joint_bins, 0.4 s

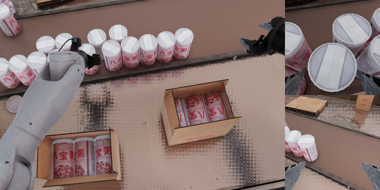R joints -43 -12 45 -84 66 35 26, 553 -394 274, 74 31 -60, 40 -92 2, 82. L joints 24 -60 -18 -67 -93 44 30, 648 133 129, 60 -13 -79, -20 -98 1, 76. Camera 91 34 1060, 38 -7 -92, -19 -98 0

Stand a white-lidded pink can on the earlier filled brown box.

128 128 128 128 128 128 128 253 126 120 133 144 134 124 117 234
